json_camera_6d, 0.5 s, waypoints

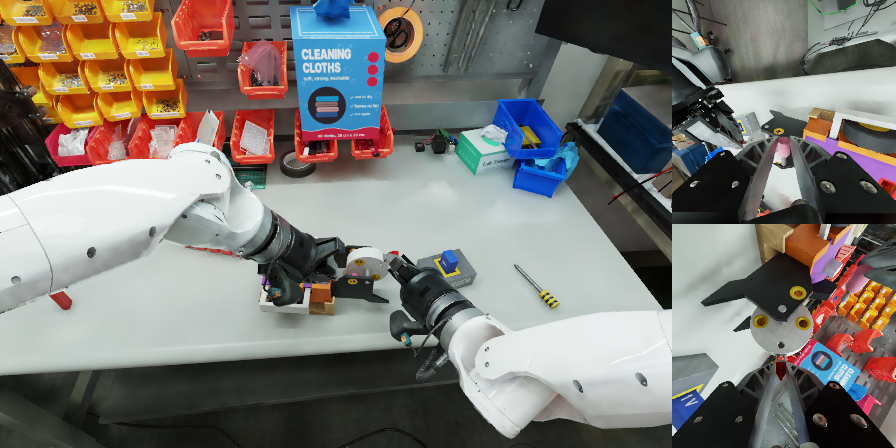R 109 61 669, -35 -40 85, -63 -57 -53, 11. L -11 88 630, 50 43 75, -86 29 41, 13. Camera 658, 0 -69 -73
{"right": {"position": [0.109, 0.061, 0.669], "rotation": [-0.692, 0.719, 0.057, -0.631, -0.565, -0.531], "gripper": 0.011}, "left": {"position": [-0.011, 0.088, 0.630], "rotation": [0.042, 0.854, -0.519, -0.865, 0.291, 0.409], "gripper": 0.013}}

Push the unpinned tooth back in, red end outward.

{"right": {"position": [0.100, 0.065, 0.674], "rotation": [-0.690, 0.721, 0.056, -0.632, -0.563, -0.533], "gripper": 0.000}, "left": {"position": [-0.011, 0.088, 0.630], "rotation": [0.041, 0.854, -0.518, -0.865, 0.290, 0.410], "gripper": 0.000}}
